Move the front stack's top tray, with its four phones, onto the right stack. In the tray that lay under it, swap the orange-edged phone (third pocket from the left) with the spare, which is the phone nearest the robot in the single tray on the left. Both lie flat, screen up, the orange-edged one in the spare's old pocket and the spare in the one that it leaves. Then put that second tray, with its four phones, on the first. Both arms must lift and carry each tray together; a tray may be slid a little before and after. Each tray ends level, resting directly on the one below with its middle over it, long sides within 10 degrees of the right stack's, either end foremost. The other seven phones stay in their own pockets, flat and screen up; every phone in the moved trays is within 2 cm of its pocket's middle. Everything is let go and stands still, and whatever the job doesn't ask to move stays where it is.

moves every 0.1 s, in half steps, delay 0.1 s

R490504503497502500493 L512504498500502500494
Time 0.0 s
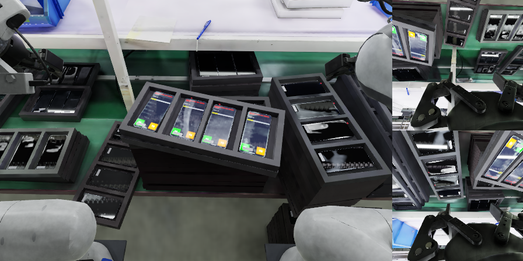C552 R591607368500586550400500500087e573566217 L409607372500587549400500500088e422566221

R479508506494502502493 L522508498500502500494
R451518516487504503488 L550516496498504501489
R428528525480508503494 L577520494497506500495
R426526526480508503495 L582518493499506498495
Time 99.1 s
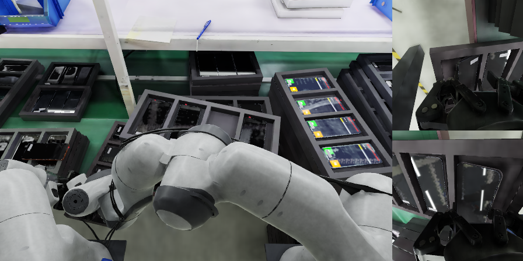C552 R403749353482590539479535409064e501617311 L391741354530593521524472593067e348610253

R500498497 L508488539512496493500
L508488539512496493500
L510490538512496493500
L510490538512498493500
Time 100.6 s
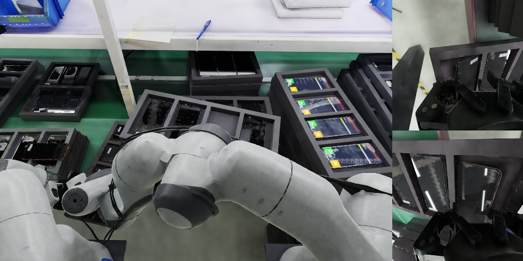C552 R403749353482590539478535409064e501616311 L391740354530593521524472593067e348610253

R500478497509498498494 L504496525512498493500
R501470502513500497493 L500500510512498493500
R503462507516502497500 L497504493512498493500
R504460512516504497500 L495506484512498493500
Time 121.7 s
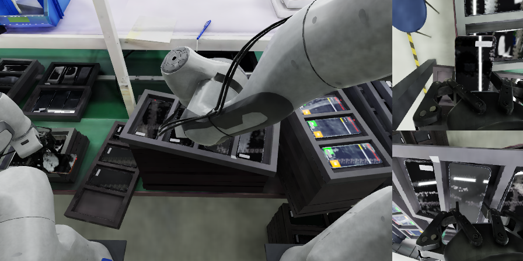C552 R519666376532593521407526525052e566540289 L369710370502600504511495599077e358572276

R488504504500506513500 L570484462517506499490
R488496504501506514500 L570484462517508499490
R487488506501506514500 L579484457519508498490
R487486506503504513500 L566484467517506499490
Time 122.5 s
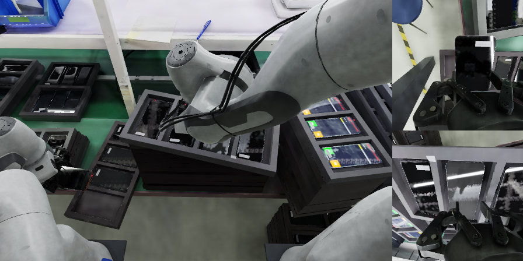C552 R517662377525594523406519527052e568539286 L387710355502599514519486597077e364567266

R500490503495502509493 L562508476513504494490
R501500504491502508493 L559528481513504494490
R501506507491502508495 L560536488515504493490
R497502518483504511500 L560554501514502492490
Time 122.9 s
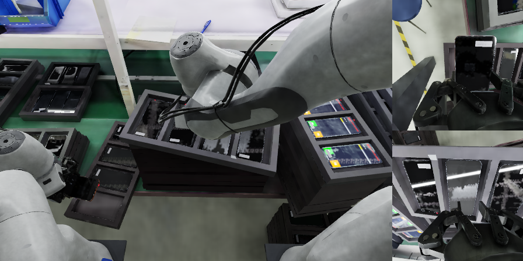C552 R517659377522595522405515527045e570539284 L394713348501599516522484596077e364568264

R493496529478504515500 L555568515512502490490
R490490539474504516500 L552582523511500491490
R487486551468504518494 L545590533510500490490
R484488557464504519494 L541588539510498490490e425646512
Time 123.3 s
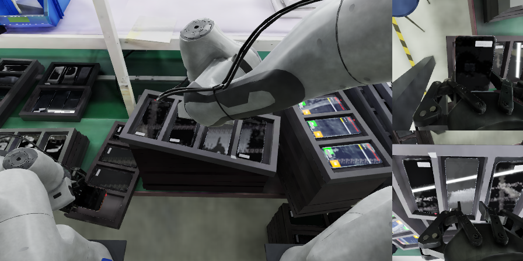C552 R516657379515598515404511526044e571539285 L399722344501598518524483596077e357578263

R481494556464504516500 L537580540510498490490
R481498559464504516500 L533568538511500491490
R480502555466504515500 L529554533509500492490
R482502551467504513500 L525542531508500494490
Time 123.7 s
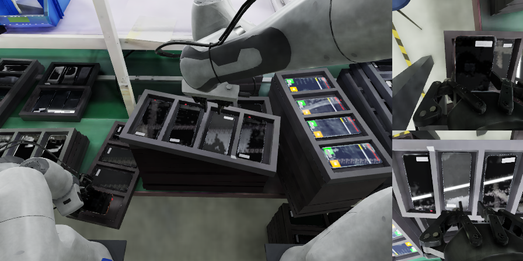C552 R515653386505600499404505526039e568540292 L401734345503598519523481595077e349593264

R482504545472504513500 L523532528508500494490
R485508535478504508500 L521522527508500494490
R487510531481504508500 L522516524508500494490
R488512527481502508500 L523514522506500495490
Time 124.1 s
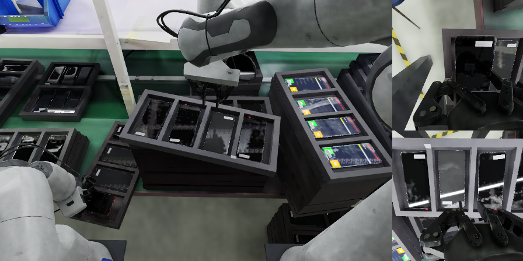C552 R513652390500600490404503527039e566541298 L401738346503598519523481595077e347598265

R488512527479502509500 L523512522506500495490
R491514530481504508500 L523512522506500495490
R491518527482504507500 L523510522506500495490
R492522525485504504500 L522506521506500495490
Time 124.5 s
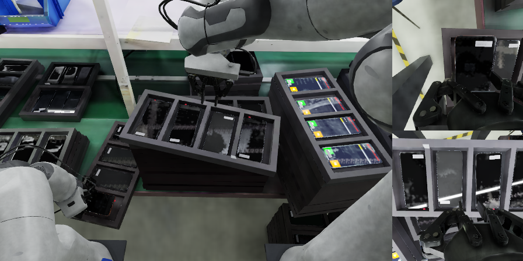C552 R512652392497599484404501526039e564542302 L401739346503598519523481595077e347600265

R492520519488502504500 L522504521506500495490e493518513
R494518515490502503500 L521504519506500495490e494516512
R496514511491502502500 L521502519506500495490
R496512511491504502500 L519502518506500495490
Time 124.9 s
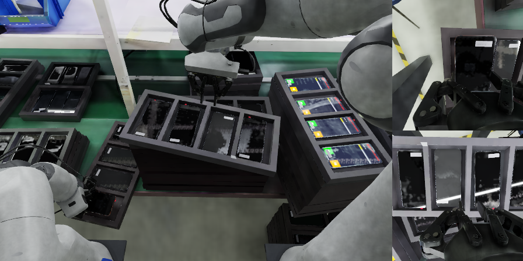C552 R512653393496598482404501526039e563544304 L402740347503598519523480595077e346601266

R498510510491504502500 L516500513506500495490
R496510511491504502500 L509500508
R496510511494502502500 L503500503
R498510510
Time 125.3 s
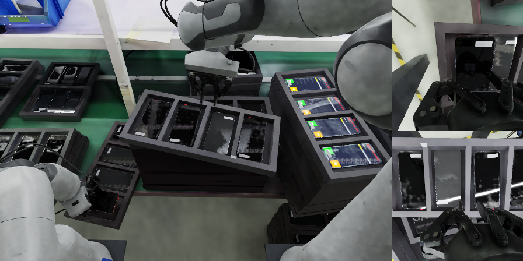C552 R512654394495598479404501527039e563544306 L404740349505597522522477595077e345603267

R497506505 L497496500
L499496498
R497496497 L499496498
R499494496 L499496498
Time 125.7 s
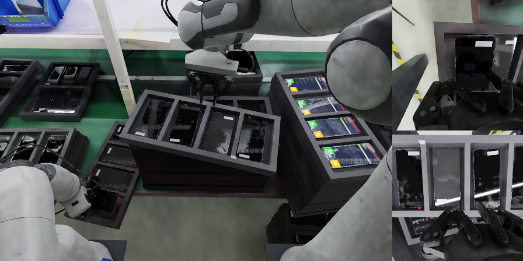C552 R512655395495597478404501527039e562545308 L404740349505597522522477595077e345603267

R501496494 L499496498
R502496496 L499496498
R503498495 L499496498
R505498496 L499496498
R503498495 L499496498
R503498495 L500496497
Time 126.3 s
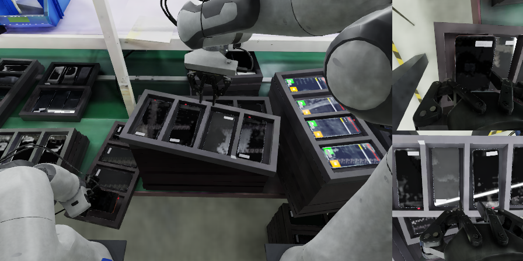C552 R511655395495597478404501527039e562545308 L404740349505597522522477595077e345603266

R503498495
R503500495
R503502495
R502502496
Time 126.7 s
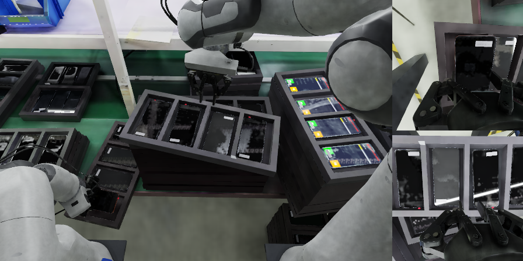C552 R511654395494598479404501527039e562545308 L404740349506597523522477595077e345603266

hold
hold
hold
hold
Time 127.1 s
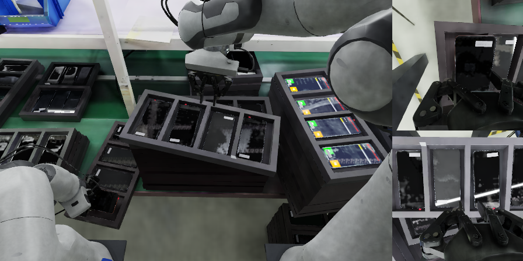C552 R512654394495597478404501527039e562545307 L404740349506597522522477595078e346603266

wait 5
L500510500
L499520498497502500490
L499530498
L499540498
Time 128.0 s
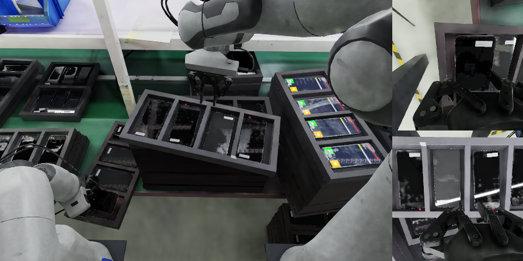C552 R512654394495597478404501527039e562545307 L404740349505597523523477595078e346602266

L499548498
L504552502
L507548505
L511546507
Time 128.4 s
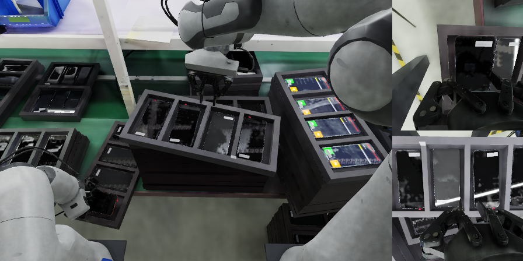C552 R512654395494598479404500527039e562545307 L403743348505597522523477595078e345604266

L509544508
L508544507
L508546507
L508546507
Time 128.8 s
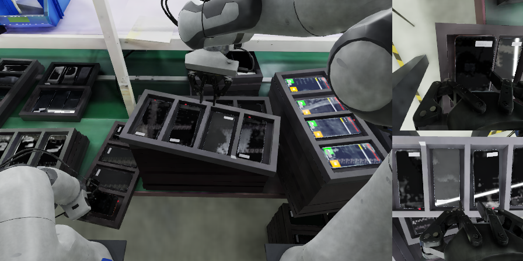C552 R512654395494598479404500527039e562545307 L403745348505597522523477595078e345607266

L509542505
L509536505
L508532504e495536507
L507528502e497532505
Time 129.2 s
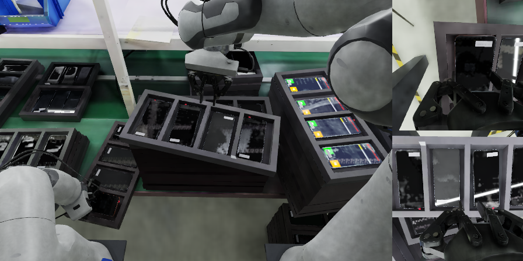C552 R512654395494598479404500527039e562545307 L403747349505597522523477595078e344609267

L507526502
L506526501
L508524501
L507518502
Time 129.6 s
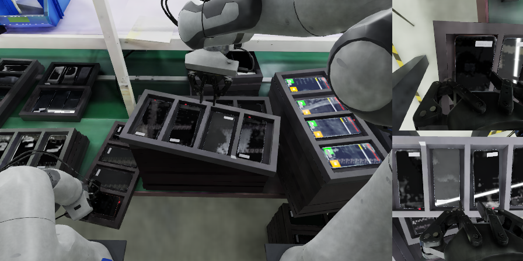C552 R512654395494598479404500527039e562545307 L403749349505597522523478595078e344612267

L504510502
hold
hold
hold
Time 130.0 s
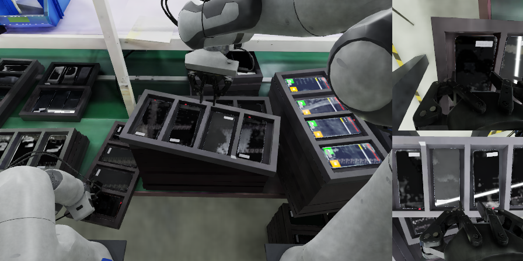C552 R512654395494598479404500527039e562545307 L404750349505598521523478595078e344614267

L500500500502500499514
L500500500502500499506
L500500500502500499506
hold
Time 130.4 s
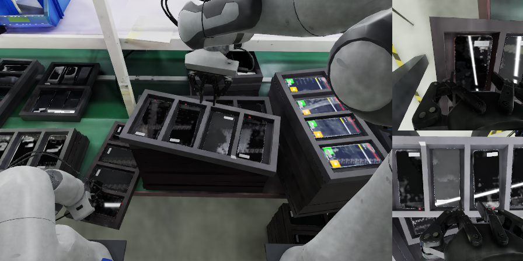C552 R512654395495598479404501527039e562545307 L404751349506597522523478595082e344614267

L498498494
L497498497
L497498497
L497498497
L497498497
L497496497
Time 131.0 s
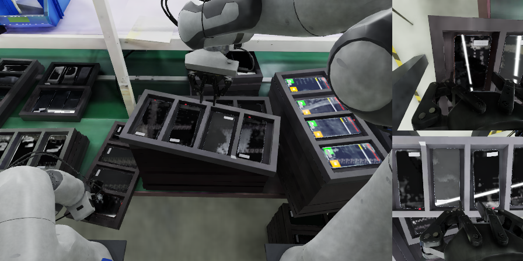C552 R512654395495598479404501527039e562545307 L404751349506597522523477595083e344614267

L497496497
L497496497498500501505
L497496497498500501505
L496498495
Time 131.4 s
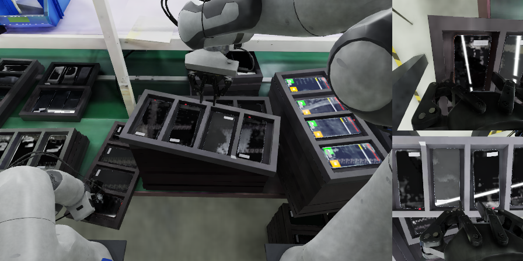C552 R512654395495598479404501527039e562545307 L404751350506597522523477595088e344614267

L496498495
L496498495
L496498495
L496498495
L496498495
L496498495
L496498495
L496496495
L496494495
L497482497
L497470497
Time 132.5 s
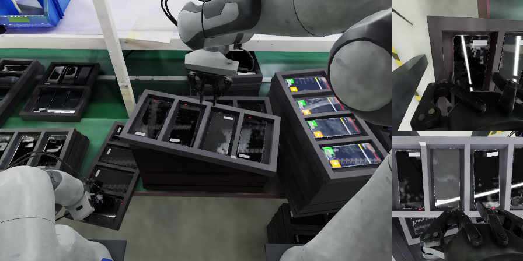C552 R512655395495598479404501527039e562545307 L404750349506597522523477595087e344613267

L500460500
L504454505
L507428518502496499493
L511404530503494497493
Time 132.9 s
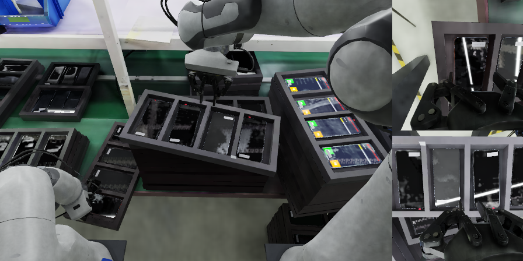C552 R512655395495598479404501527039e562545307 L403745348505598520523479595087e345606267

L515378547503486495487
L517360556502480493493
L518352565502472490486
L519352569501466489493
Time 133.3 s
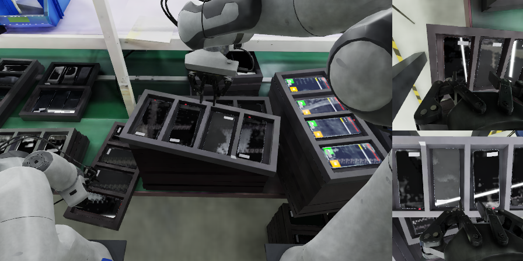C552 R512655395495598479404501527039e562545307 L404730355506597521517478596073e347597267

L520354573501462489487
L520356576503460488493
L518356577503460488485
L517358579503458488489
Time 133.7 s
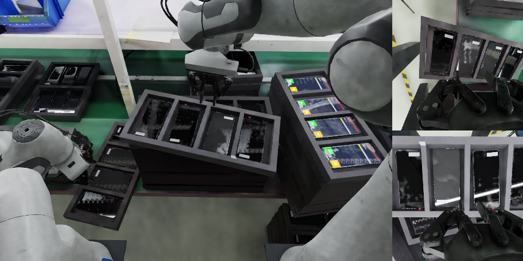C552 R512655395495598479404501527039e562545307 L407709365508597522499478598060e352584266

L514358581503458488485
L512356582503456488491
L513352587504456486488
L511350591506456485495
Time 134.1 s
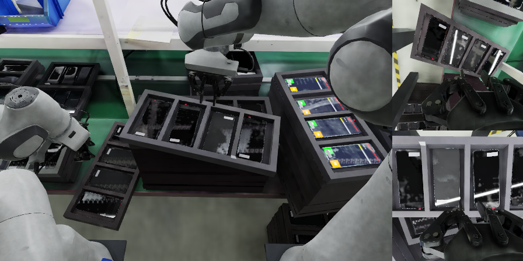C552 R512655395495598479404501527039e562545307 L410690375509597522479480596043e357577266

L523350592507456484500
L534350591506456482500
L561356582506456482500
L584362576505456481500
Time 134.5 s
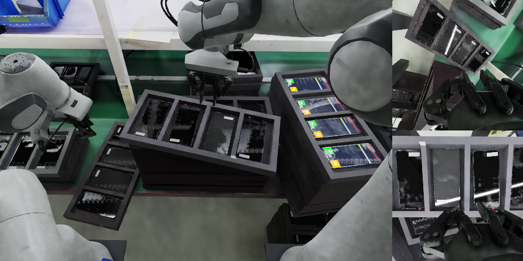C552 R512655395495598479404501527039e562545307 L415670385508597525457481588038e359572268

L604372566505458481500
L615378557505458481500e515470560
L607400537505460483500e522466547
L596418523504464486500
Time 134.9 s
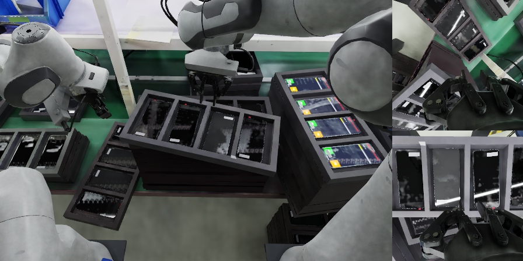C552 R512655395495598479404501527039e562545307 L430658390510596527442484580038e360569274

L582434513506468488500
L581446505506470488500
L583454495506472485500
L591458486507472484500
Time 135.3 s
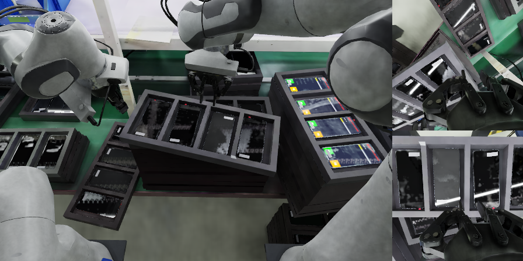C552 R512655395495598479404501527039e562545307 L444652388508596528430485570038e365563280

L572462491507478484500
L575462488507478484500
L580462487507478484500
L592460483508476481500
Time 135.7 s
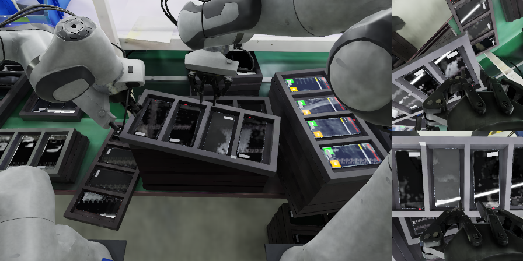C552 R512655395495598479404501527039e562545307 L453652383507596529424486564038e369560282

L578460492507482484500
L581460489507480484500
L587458487506478482500
L597458481506476482500
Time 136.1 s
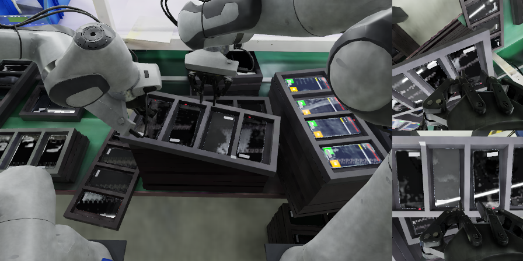C552 R512655395495598479404501527039e562545307 L463652378507595530419488557038e373556284

L581458489506482482500e529478507
L585458488507480484500
L590458487506478482500
L600456481508476481500
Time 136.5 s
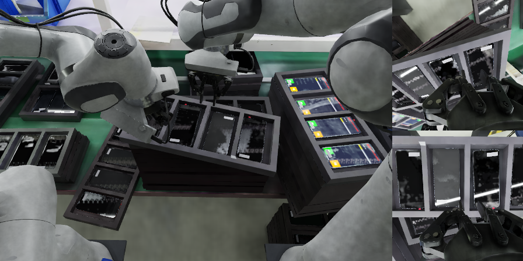C552 R512655395495598479404501527039e562545307 L474652373506595531413490549038e380551287

L585456488506482482500
L588456488506482482500
L594454489506480482500
L604450489507478479500
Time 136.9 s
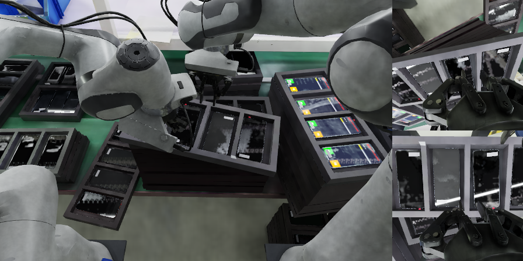C552 R512655395495598479404501527039e562545307 L483653367506595532410492542038e386548288

L592448496506482482500
L587454500506482482500
L579458503506484482500
L578460504506484482500
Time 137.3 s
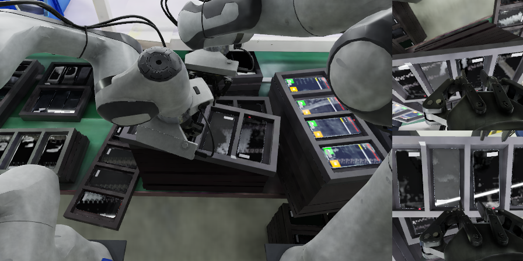C552 R512655395495598479404501527039e562545307 L492653363506594533407493535038e393545290

L573460505506488482500
L564462510506490485500
L554464513506492485500
L548466515506494485500
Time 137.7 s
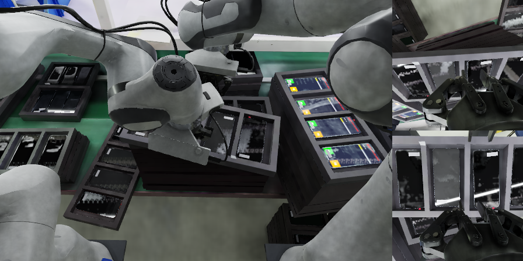C552 R512655395495598479404501527039e562545307 L497656360505594533405494530038e399543291

L547466517505494483500
L544462516505496483500
L542464517506496485500
L539464517506496485500
